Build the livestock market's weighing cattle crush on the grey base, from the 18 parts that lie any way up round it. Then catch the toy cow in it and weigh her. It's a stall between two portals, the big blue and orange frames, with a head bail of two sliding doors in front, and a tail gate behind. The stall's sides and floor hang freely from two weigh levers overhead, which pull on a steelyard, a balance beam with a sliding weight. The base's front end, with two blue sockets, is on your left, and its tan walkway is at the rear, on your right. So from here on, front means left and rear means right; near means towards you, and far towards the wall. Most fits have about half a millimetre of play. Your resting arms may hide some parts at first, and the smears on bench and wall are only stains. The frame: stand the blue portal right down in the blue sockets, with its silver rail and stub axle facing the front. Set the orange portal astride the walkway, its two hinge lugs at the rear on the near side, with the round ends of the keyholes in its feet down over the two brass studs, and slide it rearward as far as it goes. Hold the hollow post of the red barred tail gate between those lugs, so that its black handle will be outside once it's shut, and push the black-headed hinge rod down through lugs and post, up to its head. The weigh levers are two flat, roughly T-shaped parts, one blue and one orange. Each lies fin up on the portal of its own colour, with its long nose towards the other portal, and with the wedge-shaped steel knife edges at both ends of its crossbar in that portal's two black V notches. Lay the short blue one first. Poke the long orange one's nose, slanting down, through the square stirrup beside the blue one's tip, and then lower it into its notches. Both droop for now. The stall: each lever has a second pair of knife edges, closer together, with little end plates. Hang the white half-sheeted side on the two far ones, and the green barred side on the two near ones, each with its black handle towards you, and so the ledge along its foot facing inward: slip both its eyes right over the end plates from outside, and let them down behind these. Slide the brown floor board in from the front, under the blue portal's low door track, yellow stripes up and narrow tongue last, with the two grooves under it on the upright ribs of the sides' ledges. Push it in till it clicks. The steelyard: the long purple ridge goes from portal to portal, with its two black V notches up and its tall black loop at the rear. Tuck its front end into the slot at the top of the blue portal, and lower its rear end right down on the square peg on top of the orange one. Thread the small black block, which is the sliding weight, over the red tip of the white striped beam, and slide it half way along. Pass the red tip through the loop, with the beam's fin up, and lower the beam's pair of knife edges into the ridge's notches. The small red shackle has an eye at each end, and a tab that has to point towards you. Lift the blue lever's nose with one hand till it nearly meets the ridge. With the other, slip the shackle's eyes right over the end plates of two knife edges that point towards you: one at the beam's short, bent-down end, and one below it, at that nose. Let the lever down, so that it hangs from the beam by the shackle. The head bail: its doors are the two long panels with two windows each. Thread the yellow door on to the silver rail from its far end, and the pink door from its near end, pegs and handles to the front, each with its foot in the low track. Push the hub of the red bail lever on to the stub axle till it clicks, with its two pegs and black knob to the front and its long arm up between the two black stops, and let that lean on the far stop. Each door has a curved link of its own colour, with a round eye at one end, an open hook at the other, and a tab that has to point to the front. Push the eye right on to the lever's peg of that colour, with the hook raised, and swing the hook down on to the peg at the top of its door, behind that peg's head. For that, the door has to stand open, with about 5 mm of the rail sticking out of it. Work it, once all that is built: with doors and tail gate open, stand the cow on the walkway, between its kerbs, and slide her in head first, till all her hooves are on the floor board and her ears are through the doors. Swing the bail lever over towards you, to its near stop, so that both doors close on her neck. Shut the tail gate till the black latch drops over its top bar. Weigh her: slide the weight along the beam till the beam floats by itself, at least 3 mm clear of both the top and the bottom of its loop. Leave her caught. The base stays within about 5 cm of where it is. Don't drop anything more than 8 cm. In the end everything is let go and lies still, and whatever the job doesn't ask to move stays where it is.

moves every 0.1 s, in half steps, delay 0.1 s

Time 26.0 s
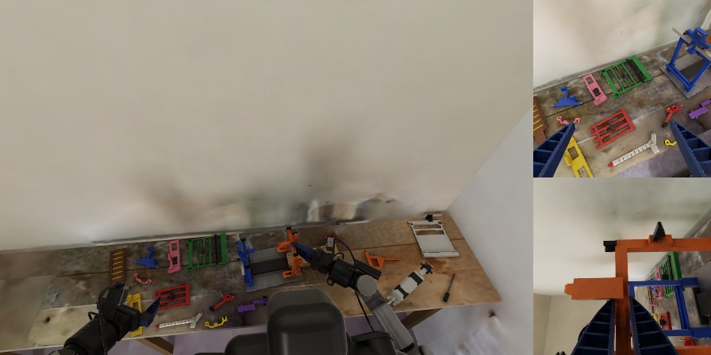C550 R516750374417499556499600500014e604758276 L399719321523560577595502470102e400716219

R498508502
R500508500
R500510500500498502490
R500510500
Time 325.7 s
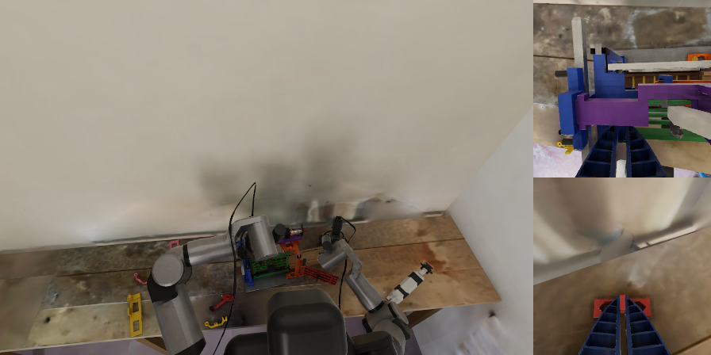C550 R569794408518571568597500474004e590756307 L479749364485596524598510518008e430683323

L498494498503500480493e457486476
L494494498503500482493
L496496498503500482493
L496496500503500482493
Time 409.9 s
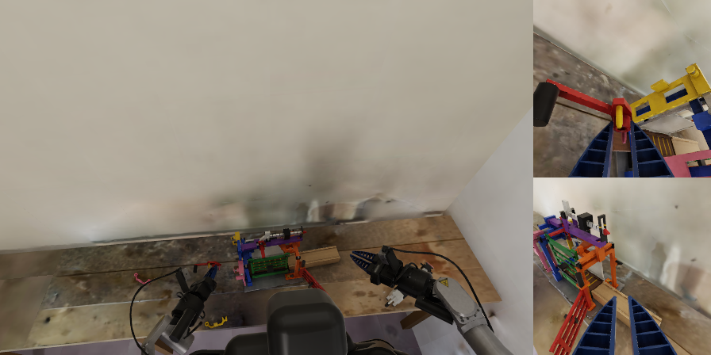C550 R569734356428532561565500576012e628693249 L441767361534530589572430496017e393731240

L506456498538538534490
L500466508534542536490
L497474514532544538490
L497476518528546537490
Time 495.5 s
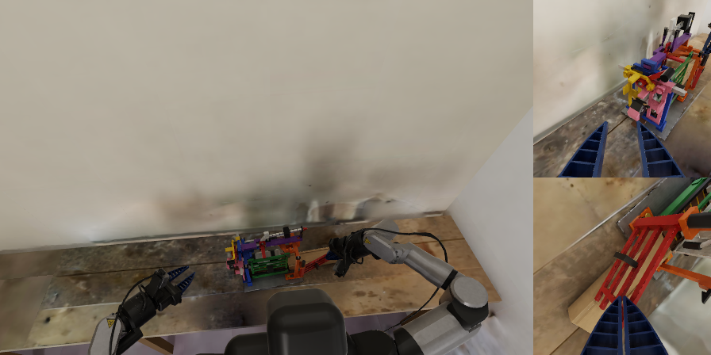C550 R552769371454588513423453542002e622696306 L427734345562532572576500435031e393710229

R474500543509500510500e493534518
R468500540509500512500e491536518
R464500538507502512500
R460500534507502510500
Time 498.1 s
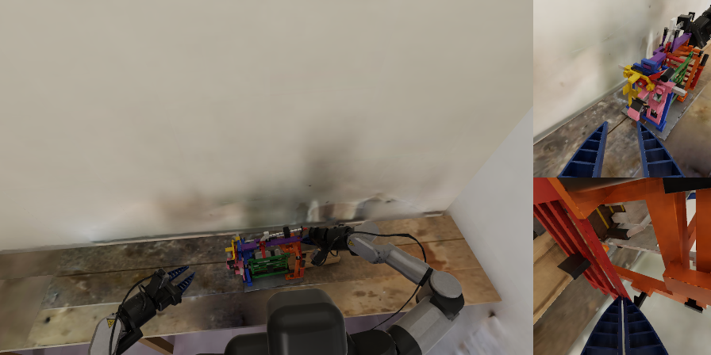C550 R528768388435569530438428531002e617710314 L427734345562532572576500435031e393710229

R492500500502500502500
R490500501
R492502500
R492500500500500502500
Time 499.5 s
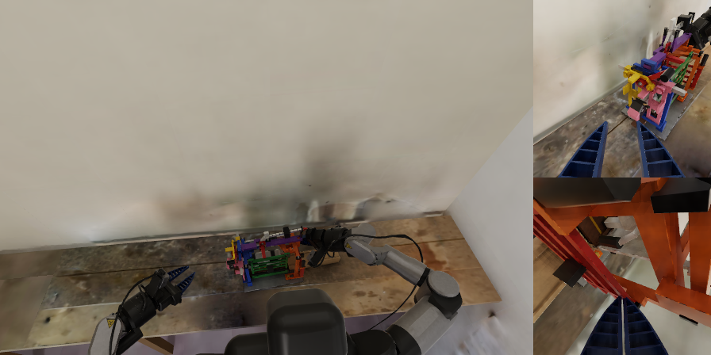C550 R525768388433567531440426530001e616712315 L427734345562532572576500435031e393710229

R496500498
hold
R500500500
hold
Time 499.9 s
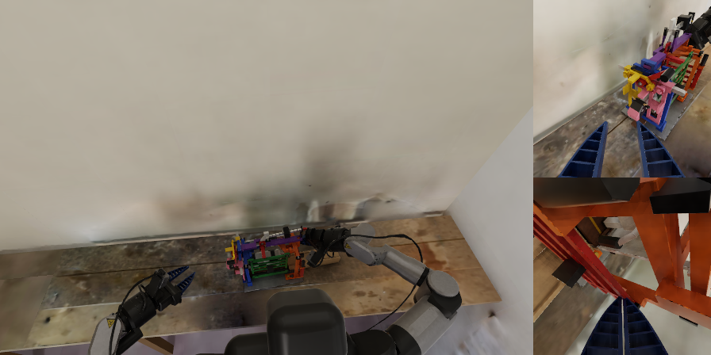C550 R524768388433567532440426529001e616712315 L427734345562532572576500435031e393710229

hold
hold
R512486495500500500539
R525474487500500500539
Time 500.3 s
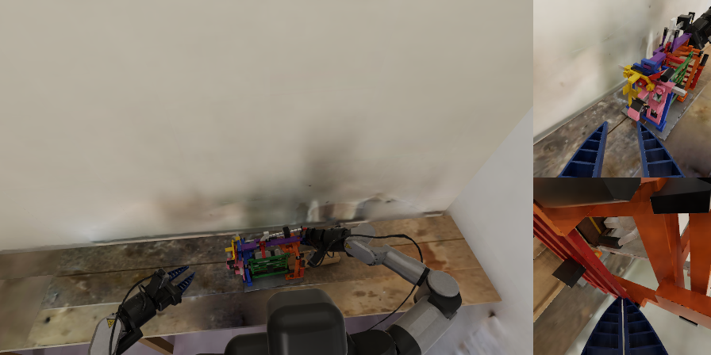C550 R525768388433567531440426530008e617711314 L427734345562532572576500435031e393710229

R543458482500502500525
R555450479500502500506
R549446478499500520500
R539450478498500540500
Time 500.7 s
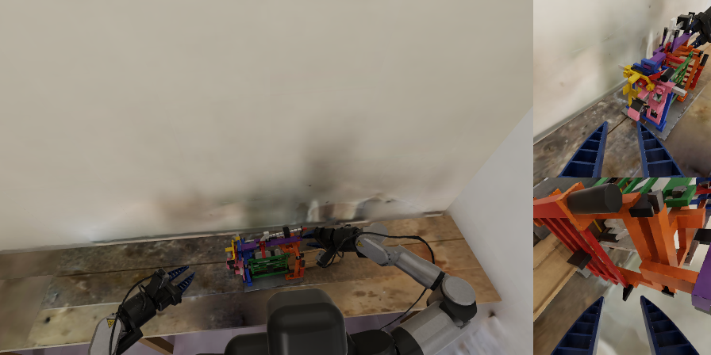C550 R531758384429564530443423529040e622706308 L427734345562532572576500435031e393710229

R543456482492506550500
R539452482487506553500e521558441
R529446479483508557500e511574446
R521440479479510561500
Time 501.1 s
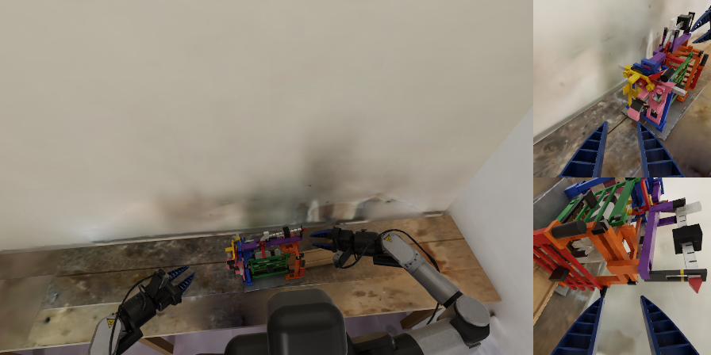C550 R537746378411535528475410535040e627712296 L427734345562532572576500435031e393710229

R507440478475510561500
R499444482473512559500
R487446479469512555500
R479446479463514552500
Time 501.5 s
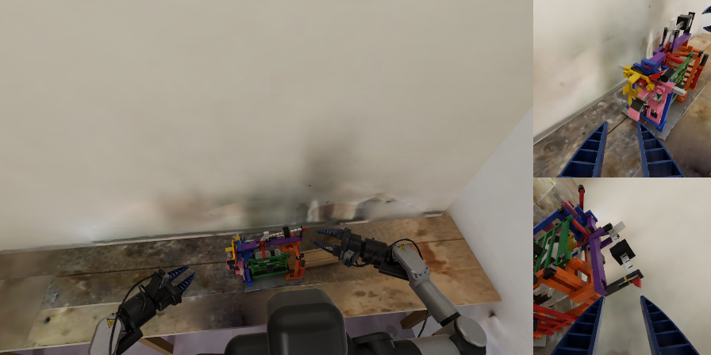C550 R538732374405499532519416552040e626725287 L427734345562532572576500435031e393710229

R471450479460514548500
R467456478456514544500
R465464482452516538500
R463470484450516534500e498512468
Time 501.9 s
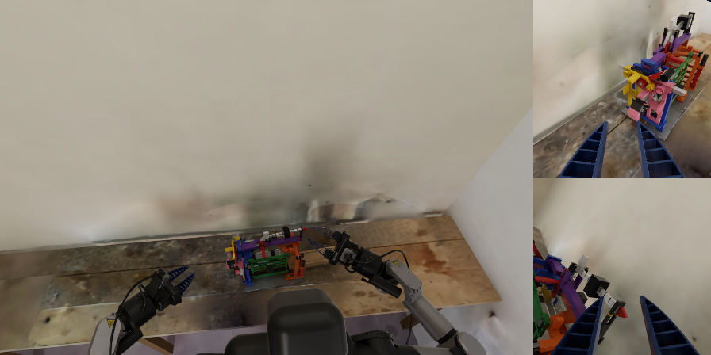C550 R532722372414480548551449569040e625732279 L427734345562532572576500435031e393710229

R466486506451516526500e500500498
R473498529449516519500
R475506555449516511500
R477506569452516508500
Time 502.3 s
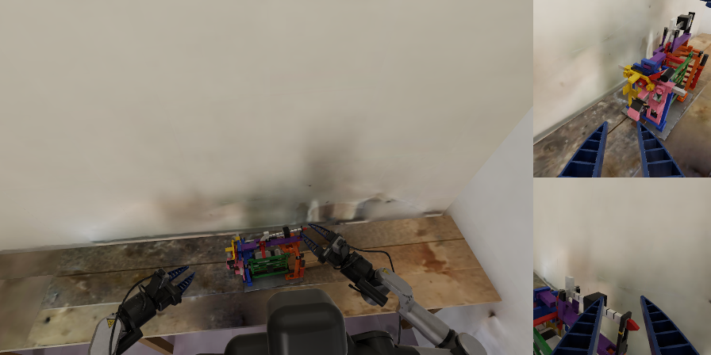C550 R527721377426487566567489573040e626729280 L427734345562532572576500435031e393710229

R475496563456514502500
R473484551462512498500
R472474531468512494500
R473470519470512493500e483402569
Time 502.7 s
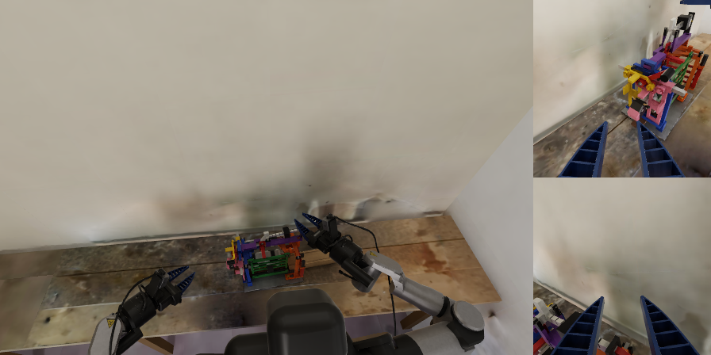C550 R523721389434510575575515564040e625716298 L427734345562532572576500435031e393710229

R470468498470508491500e477410559
R473468489473510487500
R475476471471512487500
R474484455469510486500
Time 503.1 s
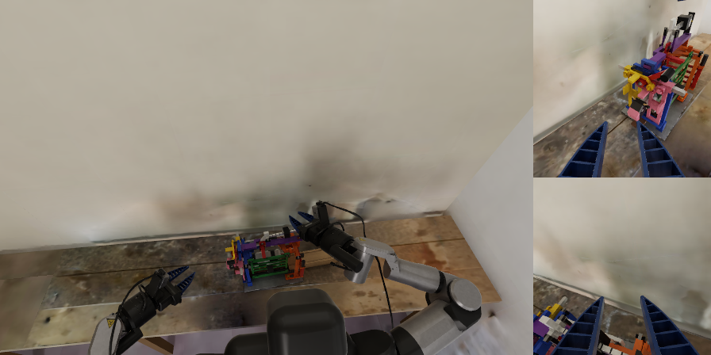C550 R518718388443535575582525551040e620701311 L427734345562532572576500435031e393710229

R481502439465510482500
R488516429463512480500
R491524439461514474500
R494530454457514470500
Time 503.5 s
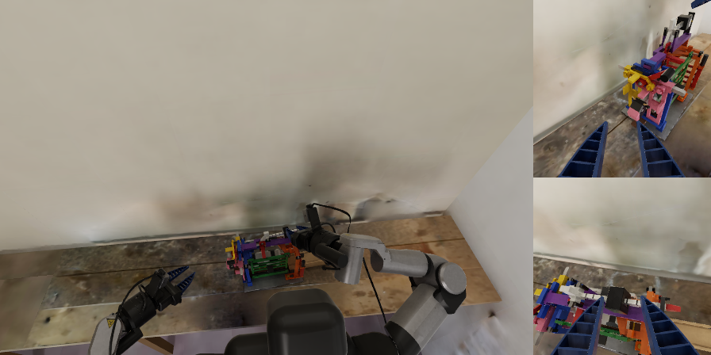C550 R516723374457563565590525535040e609693322 L427734345562532572576500435031e393710229

R491522484471508479500
R488518507485504489500
R496514510492504496500
R498504504
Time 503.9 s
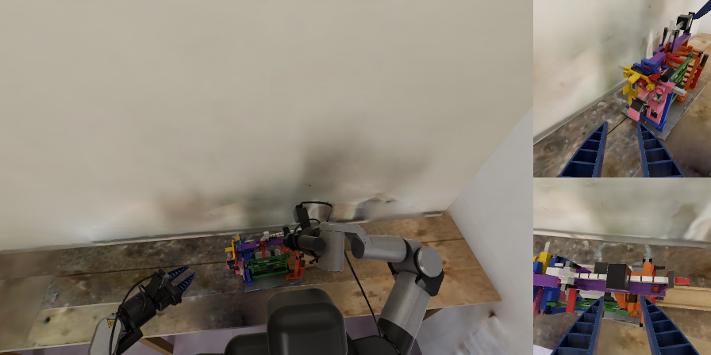C550 R515728371470579553595519526040e597690330 L427734345562532572576500435031e393710229

hold
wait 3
R498506506
R496512510
R492516510
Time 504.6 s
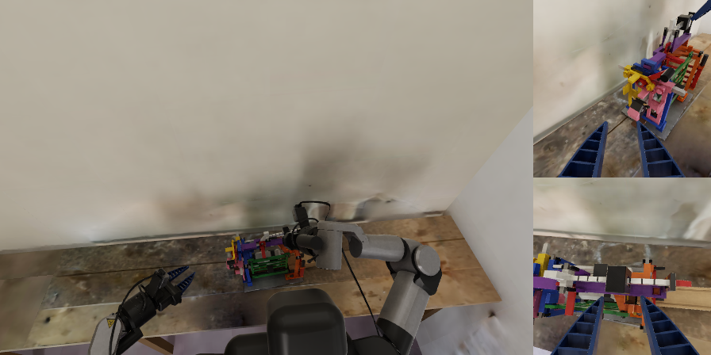C550 R514729372471579553595518525040e596690331 L427734345562532572576500435031e393710229

R492516510
R494518510
R494518510
R504512508
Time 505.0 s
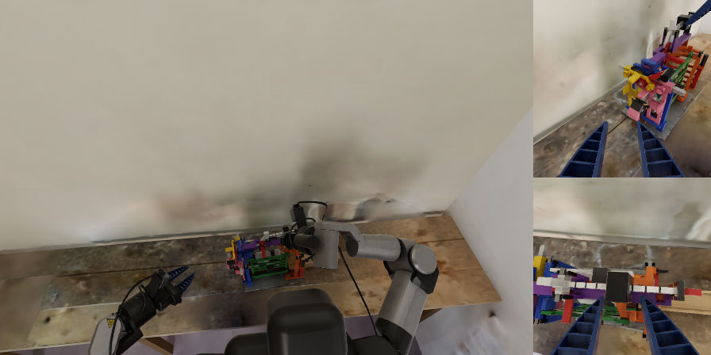C550 R513732374471579553595518525040e595692332 L427734345562532572576500435031e393710229

R514506505
R522502505
R520500503
R520500503
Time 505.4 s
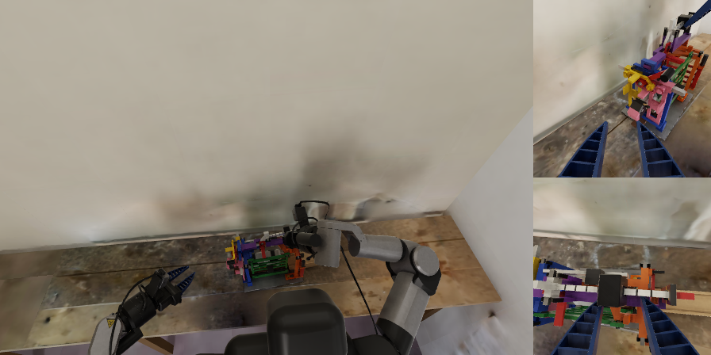C550 R515733375471580553595518525040e597693331 L427734345562532572576500435031e393710229

R520500501
R522500501
R522500503
R512500503
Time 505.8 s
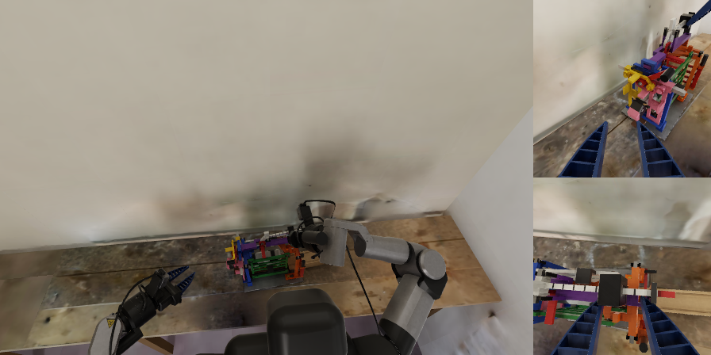C550 R519733376471580553595518525040e601693329 L427734345562532572576500435031e393710229

hold
R490500498
R478500495
R482500495
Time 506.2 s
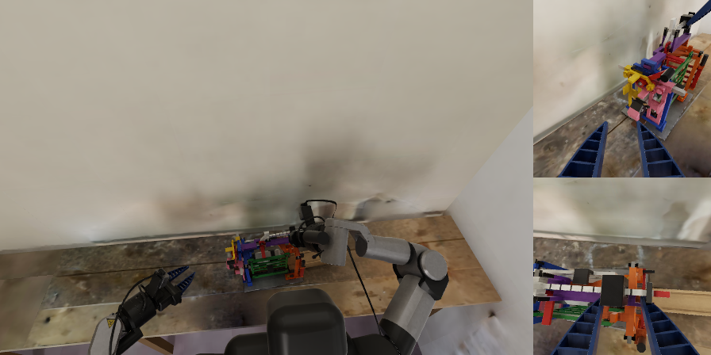C550 R519733376471580553595518525040e601693328 L427734345562532572576500435031e393710229

R494498500
hold
hold
hold
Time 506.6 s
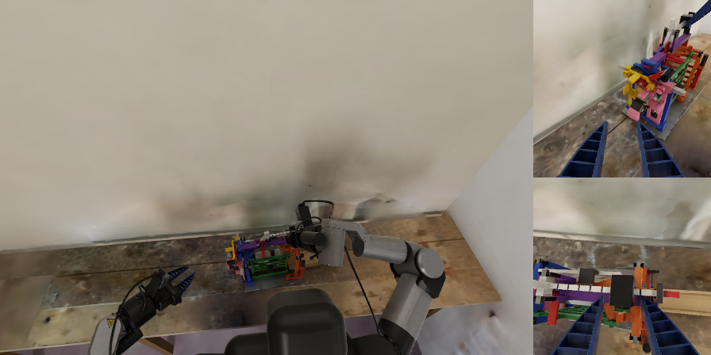C550 R517733375470580553595518525040e600692329 L427734345562532572576500435031e393710229

hold
R506484490
R511468479
R515454473502490500500
R517452471500478500500
R527450481498464508500
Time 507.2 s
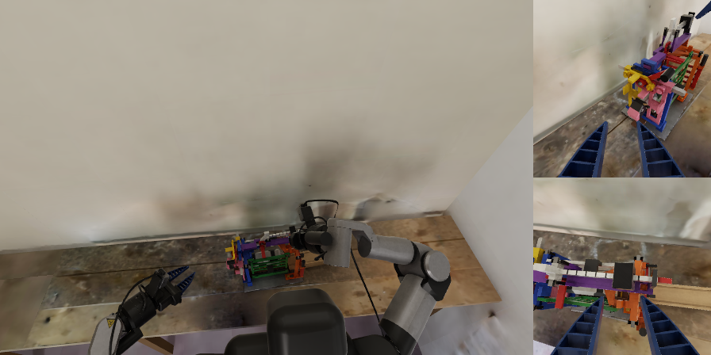C550 R520727370468580550593518531040e603690326 L427734345562532572576500435031e393710229

R532452492497452514500
R546460502501456518500
R550466505503460522500
R556480505507468522500
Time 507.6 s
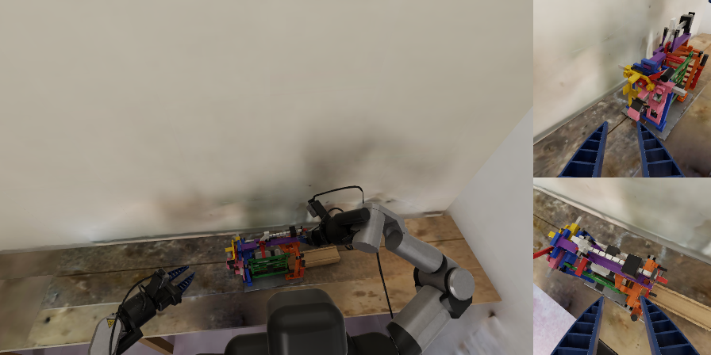C550 R526718367445576534574525563040e614691316 L427734345562532572576500435030e393710229

R556490507509476524500
R554502503507484520500e539534446
R550508503507492516500e530536453
R542510496509492514500
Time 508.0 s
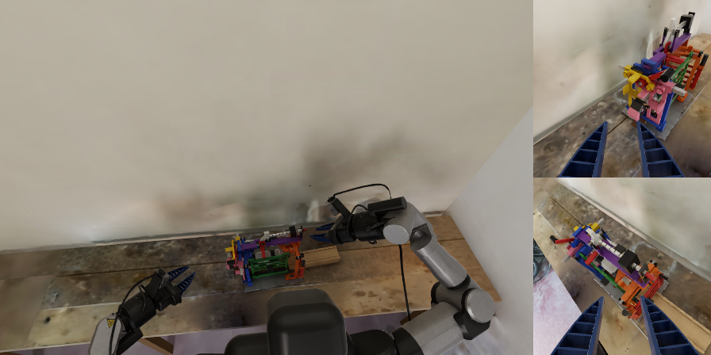C550 R535715367428564527556530577040e623697305 L427734345562532572576500435030e393710229

R540514496507494512500
R540516496509498512500
R538518494511498515500
R547528484513500515500
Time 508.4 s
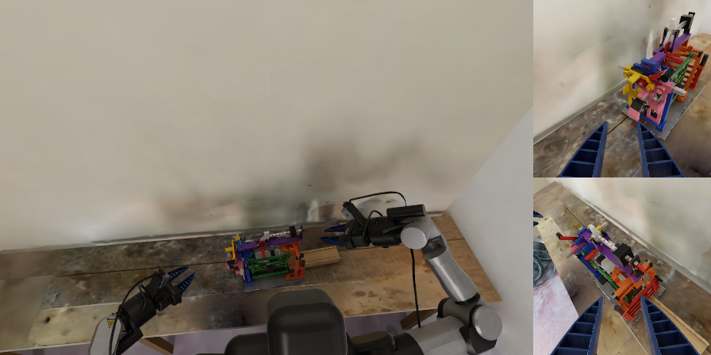C550 R543717366421554529549528582040e627706295 L427734345562532572576500435030e393710229

R555534481517502515500
R565544475523508513500
R572548472525514513500
R570552467528522505500
